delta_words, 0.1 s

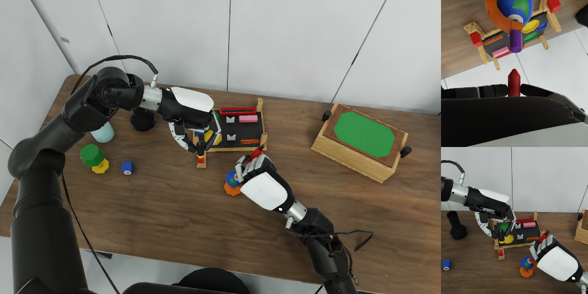R 85 680 343, -12 45 89, -92 -38 7, 16, tips -53 136 168, -51 168 164, -39 119 98, -57 126 97, -77 128 95. L -44 606 330, 12 71 -69, 98 1 18, 15, tips 54 137 169, 50 173 162, 41 124 102, 57 127 101, 77 129 98. Camera 846, 0 88 48, 100 0 0

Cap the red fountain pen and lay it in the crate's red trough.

R left 28 down 3 near 25 tipaway 2 ccw 10 tipright 6 close 16t500500500i500500500 L right 54 up 25 near 8 tipaway 2 cw 6 tipleft 3 close 15t500500500
